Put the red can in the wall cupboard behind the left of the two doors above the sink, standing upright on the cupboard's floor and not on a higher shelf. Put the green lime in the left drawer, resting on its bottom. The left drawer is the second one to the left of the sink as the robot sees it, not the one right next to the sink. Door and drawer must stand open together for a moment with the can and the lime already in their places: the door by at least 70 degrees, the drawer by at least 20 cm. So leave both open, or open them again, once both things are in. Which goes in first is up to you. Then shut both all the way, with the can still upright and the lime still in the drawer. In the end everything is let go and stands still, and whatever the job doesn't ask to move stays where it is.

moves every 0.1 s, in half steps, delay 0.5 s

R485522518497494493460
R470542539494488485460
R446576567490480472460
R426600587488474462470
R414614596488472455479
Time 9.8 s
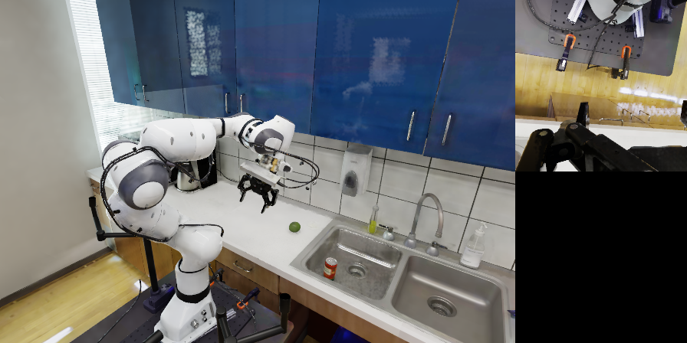C522 R493632479466594496414470541087e424566408

R410618596490470455489
R411616593491470454500
R415614592494470455500
R415614593494470455500
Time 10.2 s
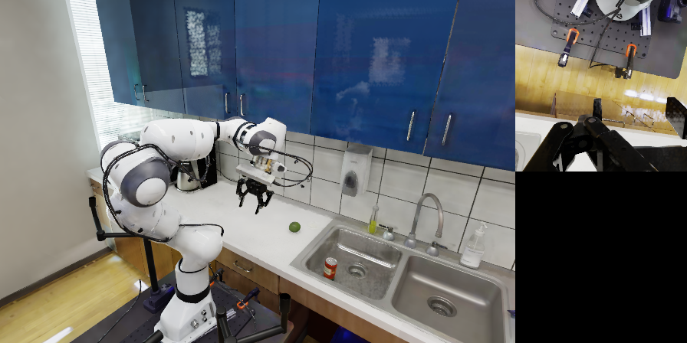C522 R488640488475596489408480534055e424565408

R418614595495470457500
R417614597495470457500
R416614602495470459500
R413616605496470461500
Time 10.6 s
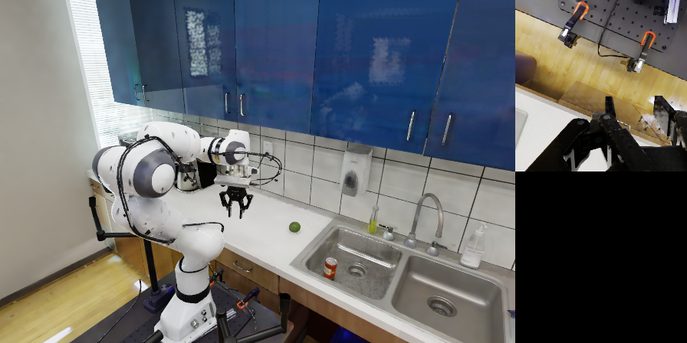C522 R473658503500598482402503518043e425564411

R406614610498468465500
R400612614499468468500
R396612616502470471500
R392614617506470476500
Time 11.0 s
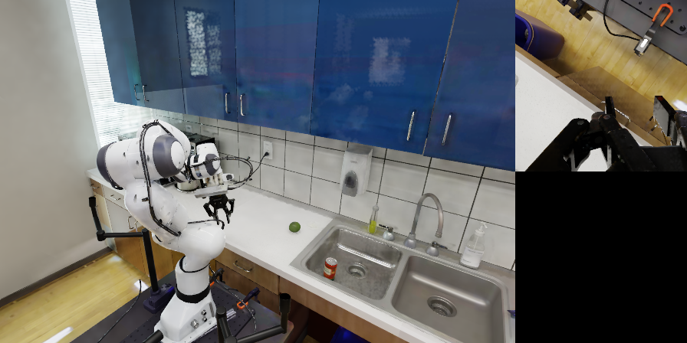C522 R459674517526595483403526501043e427560423

R388616618508472480500
R383618616510472481500
R381616615512470481500
R378616614516468479500
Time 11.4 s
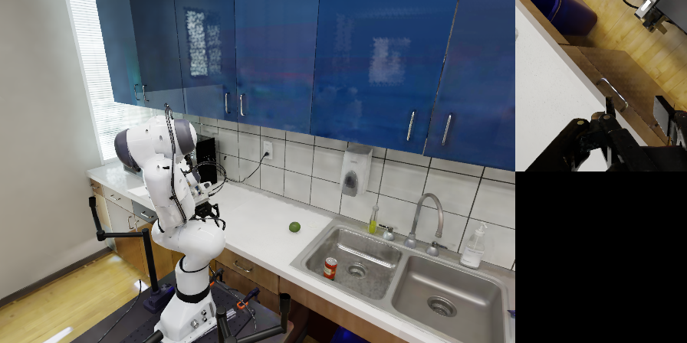C522 R446689531549587490413547483043e431557448

R380616613519466476500
R386614617521466475500
R389614620524464474500
R394612623526462473500
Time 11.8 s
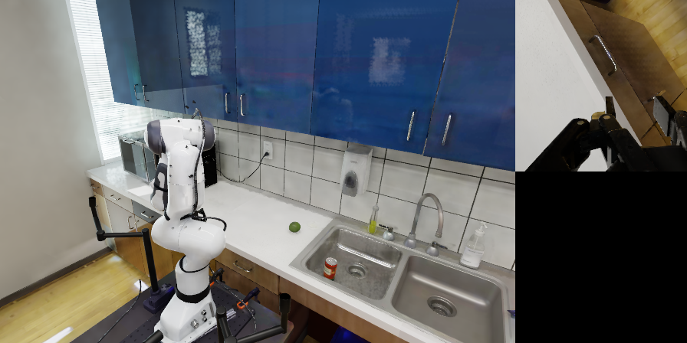C522 R430704547559581506424558471043e438564477

R397612626530460472500
R403610628532458471500
R404608632534456472500
R412604631534456472500
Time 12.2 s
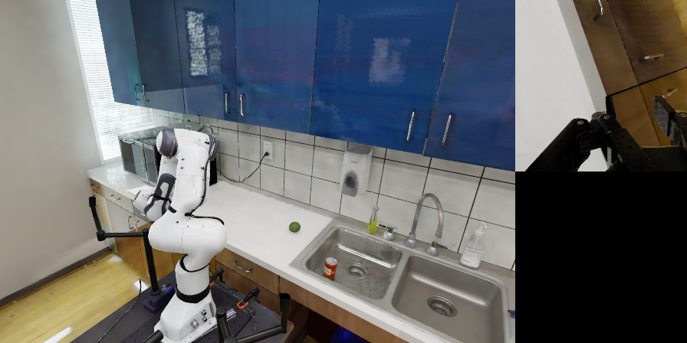C522 R412719562564572526437568463043e433580501

R418600631537456473500
R437582611532464477500
R451566591528472483500
R469538561519482489500
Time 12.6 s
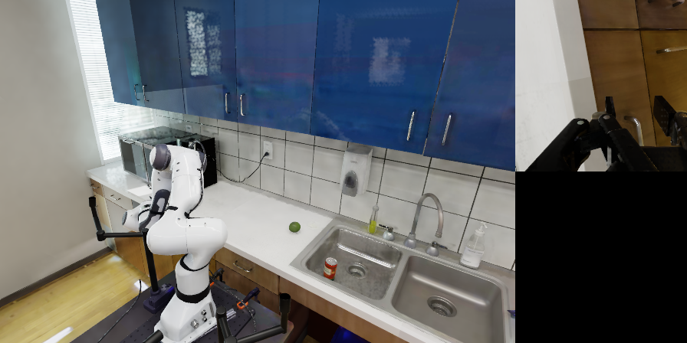C522 R397735579563559551456581461043e419600512

R482516539513490495500
R491500522509496497500
R495494515507498497500
R495492510506498498500
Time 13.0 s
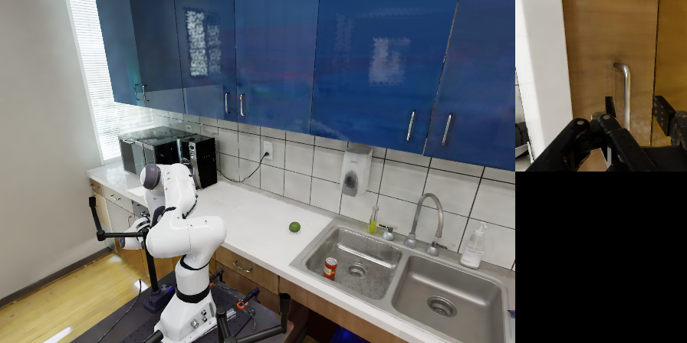C522 R386749594556543571474590466043e408618515

R498496507506498498500
R500498504505498496500
R499498503505498496500
R499498503505498496500
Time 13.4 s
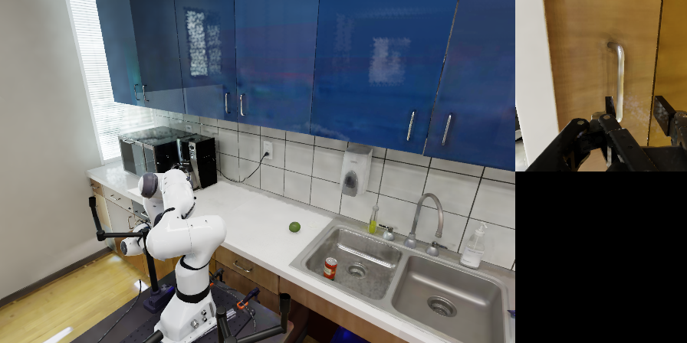C522 R385751598554540574476592468043e406625515

R499498503505496496500
R500498504
R500498504
R500498504
R513508523
R529518543
R538526556
R540536562
R534536556
R526534548
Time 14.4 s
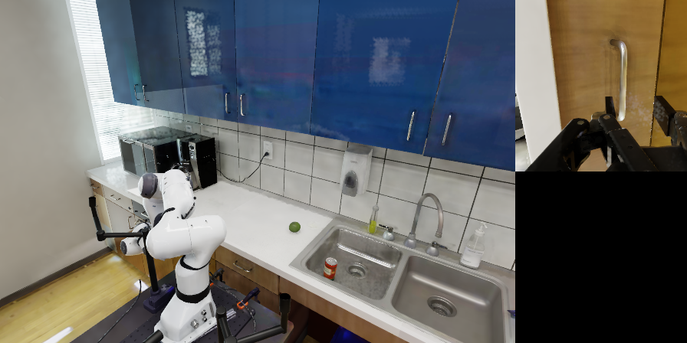C522 R384751599554539575477592469043e406626515

R514526531496498501460
R505518519496498501460
R498512511496498501460
R496510508496496500470
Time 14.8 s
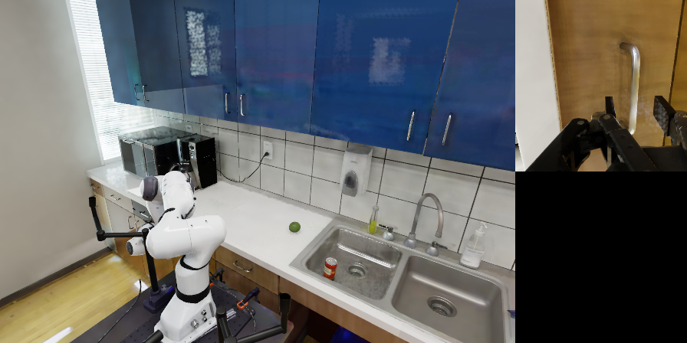C522 R391753607555536576478593472043e407629516

R496508506496496500479
R498506505496496500489
R498504505496496500491
R498504505496496500491
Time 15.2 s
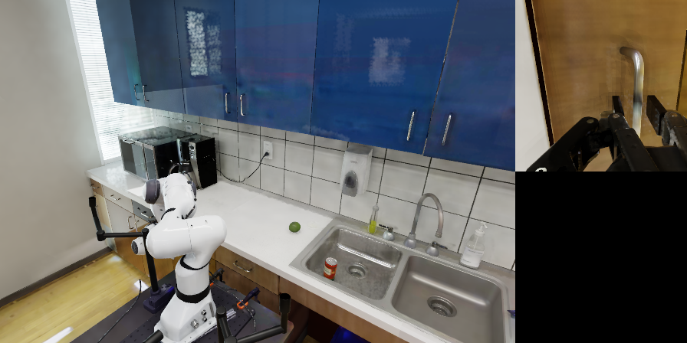C522 R393755610555536576477593472020e408633517

R498504505496496500491
R498504505
R498504505
R498504505
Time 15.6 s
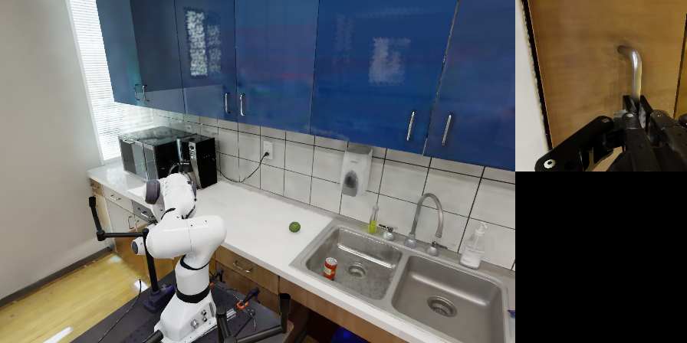C522 R393756610555536576477593472009e407633517

R498504505
R498504505
R498504505
R498504505
R498504505
R498504505
R498504505
R498504505
R498504505
R478504481494496500491
R460504455494496500491
R431504419493496503491
R405506384491496503491
R385506357488498507491
R376506344488496509491
R373506342487496511491
R377506347487496511491
R384506353487496511491
R388506360487496511491
R402506381487496511491
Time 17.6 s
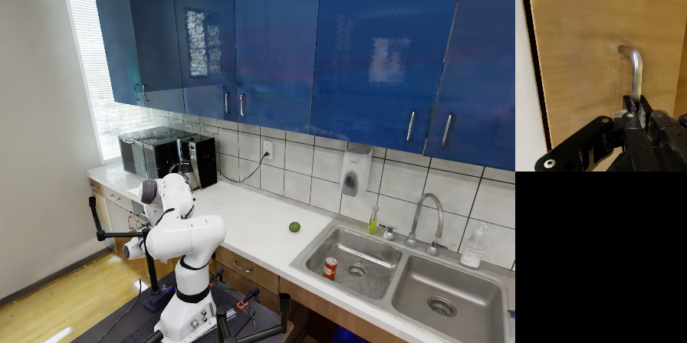C522 R382756596555537575478593471009e402631514

R415506397489496511491
R438506425491498510491
R454506447493498509491
R470506466492498507491
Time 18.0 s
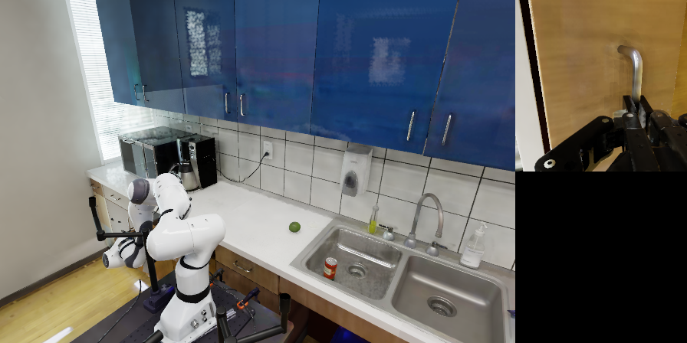C522 R367756576554540574476592468009e395629509

R480506480494498507491
R484506485494498507491
R484506485494498507491
R484506485494498507491
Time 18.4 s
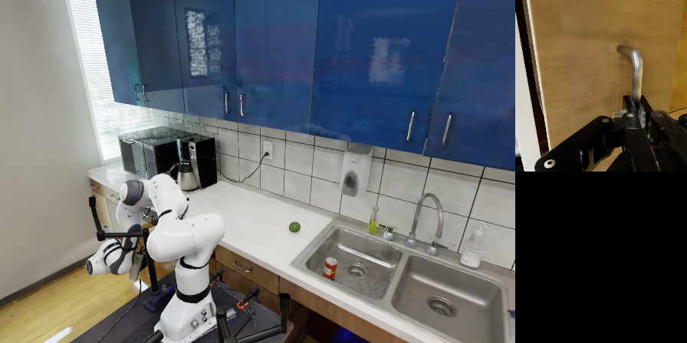C522 R358756564553543573474590466009e390629505

R484506485494498507491
R484506485494498507491
R484506485494498507491
R484506485494498507520
R484506485494498507520
R484506487494498507520
R492500490497500503510
R503496497
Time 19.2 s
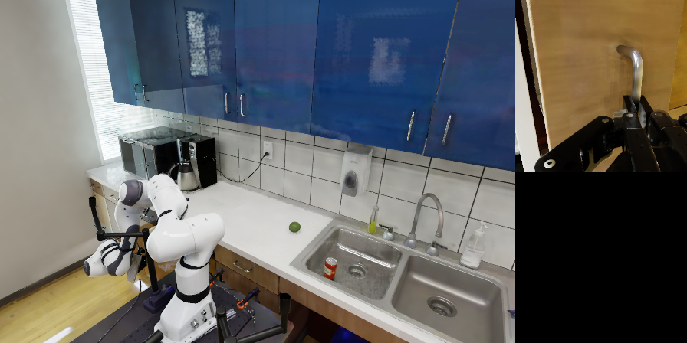C522 R357756564553543573474590465009e389629505

R506494500
R508496499
R508496499
R508496499
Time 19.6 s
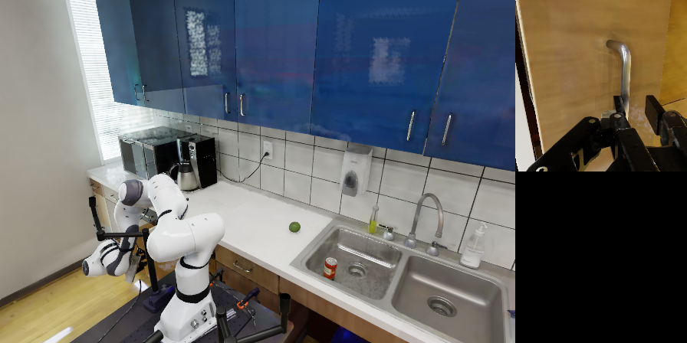C522 R354757562551547573472589463029e389628505

R508496499
R508496499
R508496499
R496484482
R483472466
R470460447
R459452436
R485440448498504505500
R515432465492510514500
R570414489480520531540
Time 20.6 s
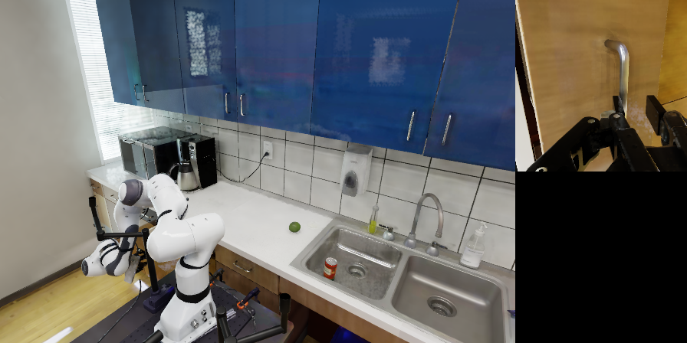C522 R354757561551547572472588462029e389627504

R613398505466528547540
R652384518457534561540
R677372524452538567540
R690372519456538565537
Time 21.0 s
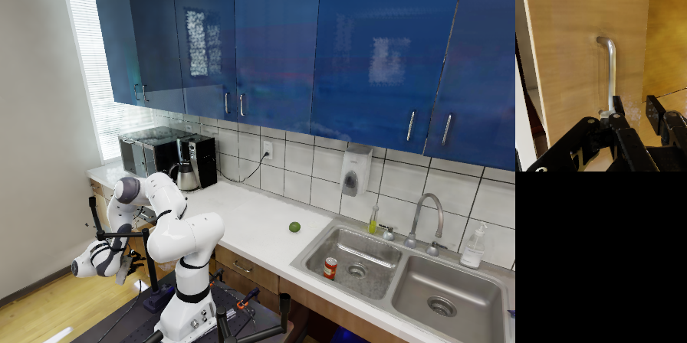C522 R348752552550550570468586461029e391620503

R691378510461534561528
R687394503468530550519
R682406503476528543510
R677420507482526532500
